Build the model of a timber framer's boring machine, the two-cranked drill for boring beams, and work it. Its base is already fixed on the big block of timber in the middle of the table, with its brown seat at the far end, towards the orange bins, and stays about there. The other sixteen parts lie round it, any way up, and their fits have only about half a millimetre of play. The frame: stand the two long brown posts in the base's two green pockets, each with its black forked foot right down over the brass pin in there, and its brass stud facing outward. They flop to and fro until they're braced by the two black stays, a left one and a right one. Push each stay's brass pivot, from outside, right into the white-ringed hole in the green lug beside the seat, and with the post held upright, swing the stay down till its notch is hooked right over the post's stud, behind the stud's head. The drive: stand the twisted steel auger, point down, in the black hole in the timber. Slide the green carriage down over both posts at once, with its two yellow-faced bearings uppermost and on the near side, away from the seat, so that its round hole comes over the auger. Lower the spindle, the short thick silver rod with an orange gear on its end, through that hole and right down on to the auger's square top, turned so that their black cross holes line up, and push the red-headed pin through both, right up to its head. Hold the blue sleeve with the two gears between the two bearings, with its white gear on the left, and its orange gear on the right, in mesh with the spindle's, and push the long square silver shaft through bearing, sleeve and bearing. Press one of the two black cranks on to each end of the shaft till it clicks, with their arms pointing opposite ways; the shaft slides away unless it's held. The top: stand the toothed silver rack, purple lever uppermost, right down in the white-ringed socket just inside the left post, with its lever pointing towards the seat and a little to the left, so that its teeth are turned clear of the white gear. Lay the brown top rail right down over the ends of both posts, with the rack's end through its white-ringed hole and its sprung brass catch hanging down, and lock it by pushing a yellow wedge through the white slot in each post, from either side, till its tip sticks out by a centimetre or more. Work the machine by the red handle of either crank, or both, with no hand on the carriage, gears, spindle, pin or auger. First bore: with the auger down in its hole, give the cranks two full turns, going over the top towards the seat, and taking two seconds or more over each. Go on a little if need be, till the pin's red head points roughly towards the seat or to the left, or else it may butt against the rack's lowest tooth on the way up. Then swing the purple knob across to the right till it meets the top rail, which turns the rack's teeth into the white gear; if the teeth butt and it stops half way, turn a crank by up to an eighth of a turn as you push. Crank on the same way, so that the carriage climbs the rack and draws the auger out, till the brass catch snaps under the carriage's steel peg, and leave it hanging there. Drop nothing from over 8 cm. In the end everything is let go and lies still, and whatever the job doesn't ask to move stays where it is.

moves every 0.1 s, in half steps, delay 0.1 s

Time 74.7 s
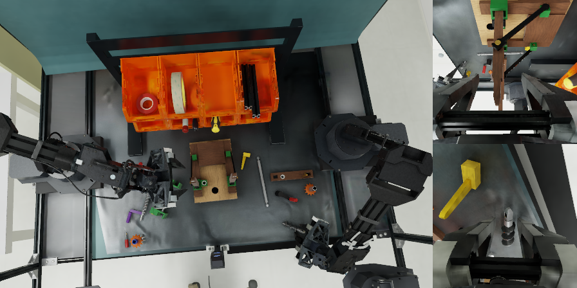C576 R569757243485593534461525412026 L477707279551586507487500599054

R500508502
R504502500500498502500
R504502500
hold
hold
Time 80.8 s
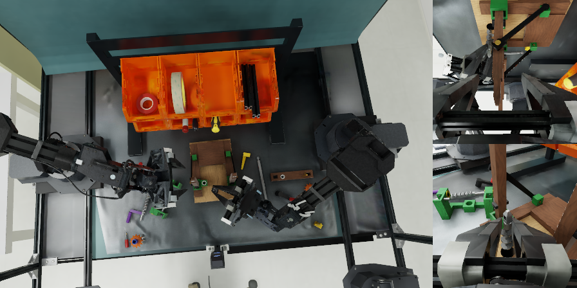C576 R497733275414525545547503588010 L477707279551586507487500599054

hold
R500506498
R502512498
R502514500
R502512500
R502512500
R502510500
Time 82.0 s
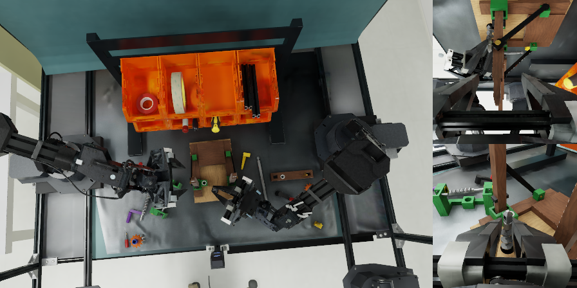C576 R497736275414525545547503588010 L477707279551586507487500599054

R502506500
R500504500
R500504498
R500504500
hold
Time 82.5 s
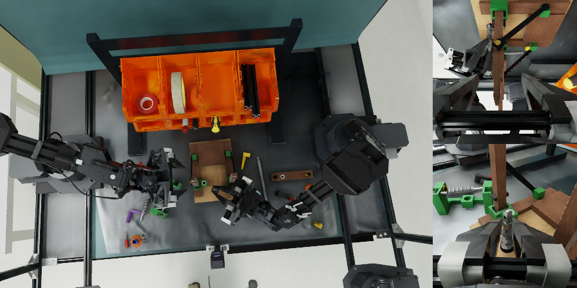C576 R497737275414524545548503588010 L477707279551586507487500599054

R500500500
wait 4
R500500498
R502498498
hold
R504498498
R504496498
R504496498
R504494500
R502494500
R502492500
R504492500
R504492498
R502492500
R504490500
R504490500
R502496500
R500500500
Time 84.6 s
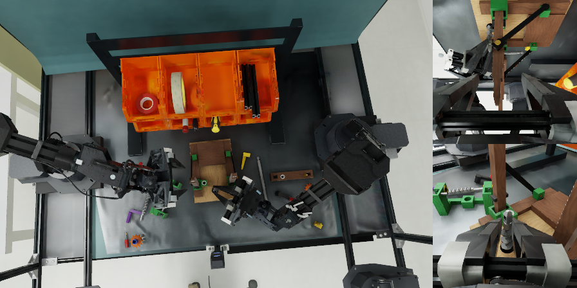C576 R497736275414525545548503588010 L477707279551586507487500599054

R500500500
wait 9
R504494500
R506492500498500502491
R504500498
R501508492500500500491
R497512492
R494516496
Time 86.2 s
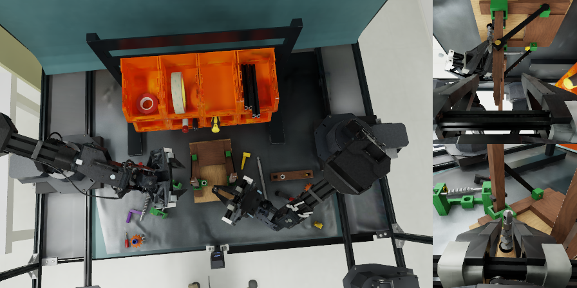C576 R498736275414524545548503588010 L477707279551586507487500599054

R492518501
R490518505500502500491
R491516507
R493514508
R495510508
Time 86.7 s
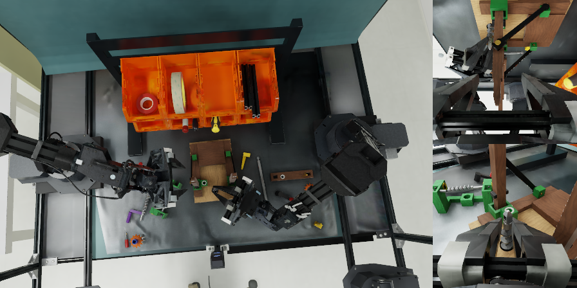C576 R497738275414524545547503588010 L477707279551586507487500599054

R495506510496502502491
R498508506
R500506506
R502506500
R506506496500498500491
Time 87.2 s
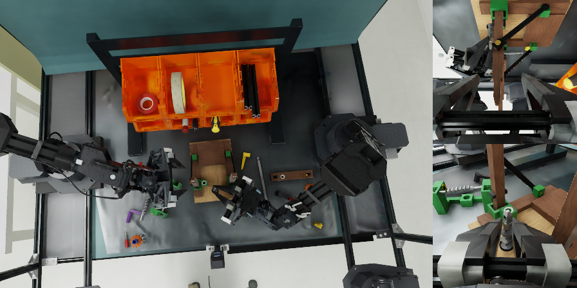C576 R497738276414524545548505588010 L477707279551586507487500599054

R504510494
R504514494
R500522498
R496528502502502498491
R494530506
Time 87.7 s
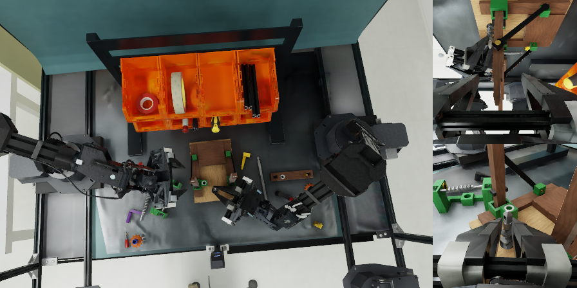C576 R498739275414524545547505588010 L477707279551586507487500599054

R498526502
R500524500500500498491
R500518498
R500516500
R500518500
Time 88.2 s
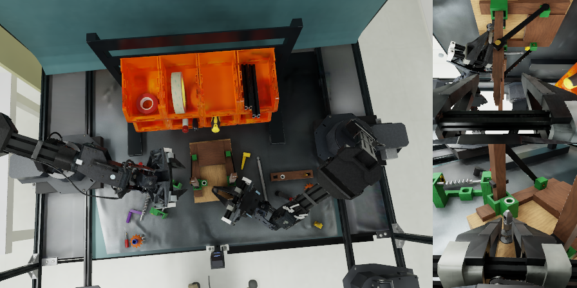C576 R497742275414524545547503588010 L477707279551586507487500599054

R500518500
R500500500500500500491
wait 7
R500496502
R498490500498500498491
R498490500
R498484502498502498491
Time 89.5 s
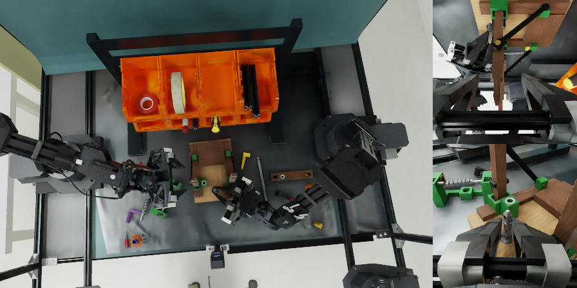C576 R497743275414525545547503588010 L477707279551586507487500599054

R498480502500502498491
R500500500500500500491
R500500500
hold
hold
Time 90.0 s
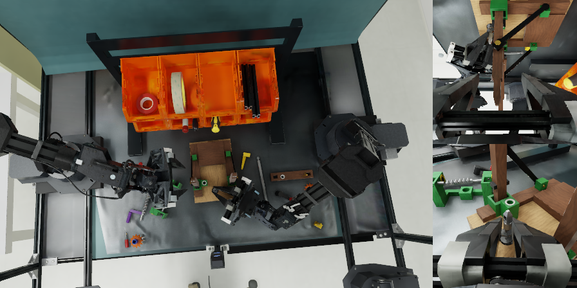C576 R497742275414526545547502588010 L477707279551586507487500599054

R500500500500500500514
R500500500500500500508
R500500500500500500505
R500502504
R500502504
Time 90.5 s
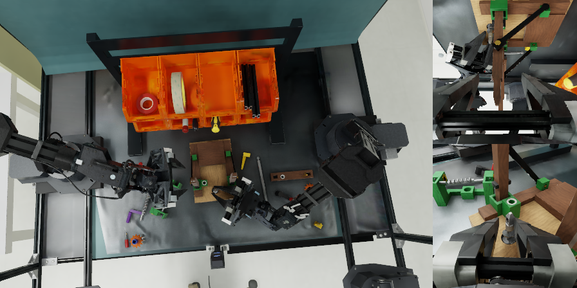C576 R497742275414526544546502589017 L477707279551586507487500599054

hold
R521488491 L494526496493488510500
R542476479 L487552491487478517500
R569470465497500492500 L477574484480464525500
R583472454491498483500 L465586480476456528500
R588478450487498479538 L454596475474448534500
R585482454486498475538 L446602472473440538500
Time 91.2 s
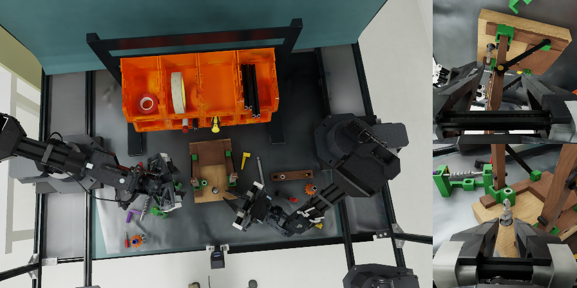C576 R508738270417533544548502588024 L473718276538592505463510592054

R556490470491498481525 L438600474477436539500
R527494486495498492506 L434594475479434539500
R508498495 L432586475483434537500
R504500498 L429580479487434537500
R502498498 L441580484492450530500
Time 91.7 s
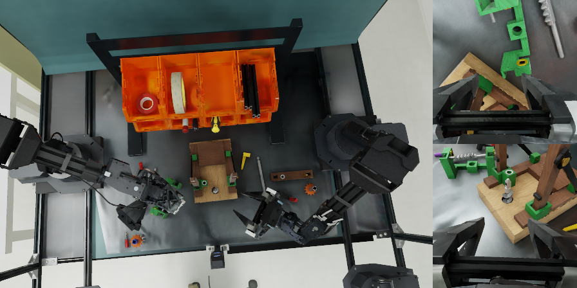C576 R517737265420542542547502588055 L461736271511599502419508559054

R502498496 L455584487496466524500
R502498496 L472558492497482514500
L482530497499492508500
L488514499
L490510499
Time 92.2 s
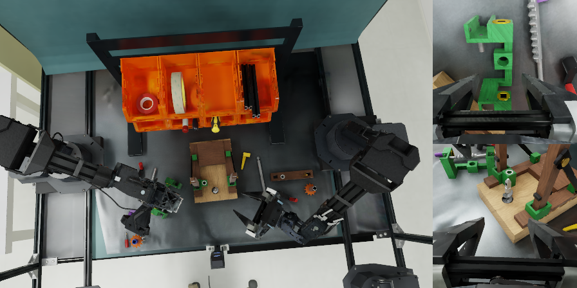C576 R517737265420542542547502588055 L455746269500600500409500541054

L490510501
L490508499
L492506499
L494504500
hold
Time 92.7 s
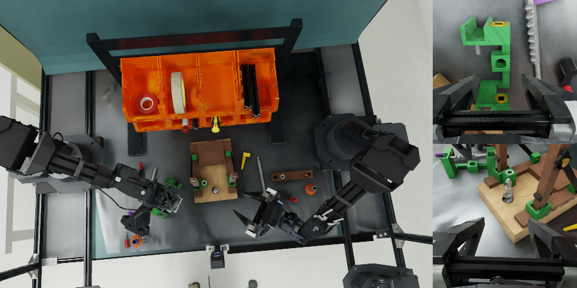C576 R517737265420542542547502588055 L454747269498600500409498541054

hold
hold
hold
L502520500500500498488
L502538498500500498488
L502546498500502498493
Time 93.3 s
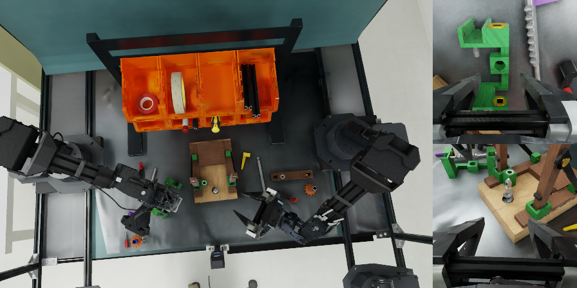C576 R517737265420542542547502588055 L454750269498600500409498540047

L502548500
L502538500
L502530500
L502520502
L500514502
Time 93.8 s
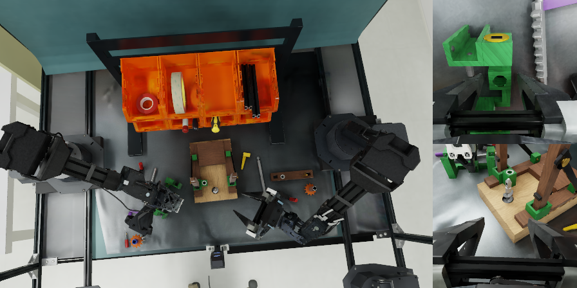C576 R517737265420542542547502588055 L454758268499600500409499541043

L500506500
hold
hold
hold
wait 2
L500500502500500500460
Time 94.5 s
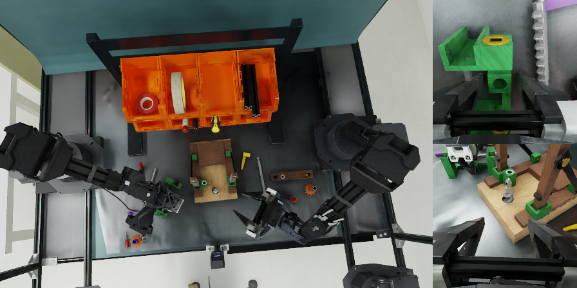C576 R517737265420542542547502588055 L454759268499600500409499541043

L498500502500500502460
L500500500500500502470
L500500500500498500473
L500500500500498500472
L502500500500500500473
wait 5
R495476490489502507500 L506462496498498498490
R490450475477506516500 L513426493498498494490
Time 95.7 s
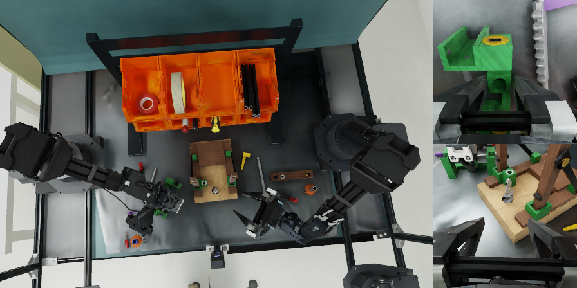C576 R517736265420542542547503588055 L454759268498600500409498541028

R486420465462508526500 L531390484503480488490
R485402461454510531500 L546372477507464484490
R487380461446510534500 L552358469509448479490
R488364463441512536500 L550348467512436475490
R494356468437512538500 L546342469510432469490
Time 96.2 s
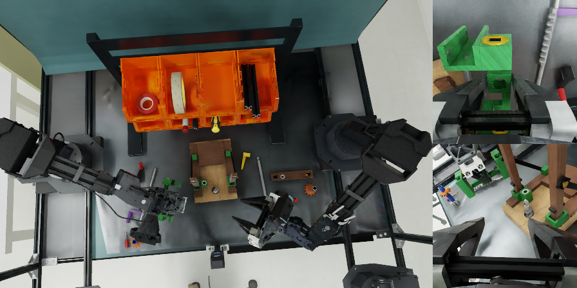C576 R515718259415538536549538578055 L460739265503600507401502514028

R500354474437512538500 L540344473510430467490
R503360484440510534500 L542366479506430466490
R507366490442508532500 L543388483504430468490
R488400499454506525500 L553408490500428466490
R470434506469504518500 L559424490498428466490
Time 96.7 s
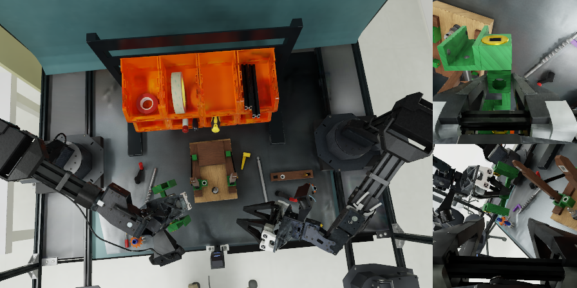C576 R516690256409530529540579547055 L469713261514597521412522458028

R470468506483502509500 L567434494496428466490
R478480506492500505500 L570440499494428464490
R488488499 L568442497491430461490
R492490497 L567440494489430459490
R492492497 L564440496489430459490
